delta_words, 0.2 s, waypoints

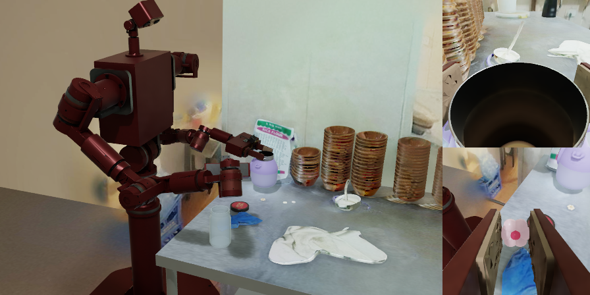R 13 680 1598, -4 48 88, 100 0 4, 15. L 172 716 1892, 84 18 -50, -51 0 -86, 67. Camera 881, 0 34 94, 100 0 0

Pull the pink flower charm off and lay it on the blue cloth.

R right 2 down 28 away 17 tipnear 8 tipleft 4 close 15 L right 0 close 41
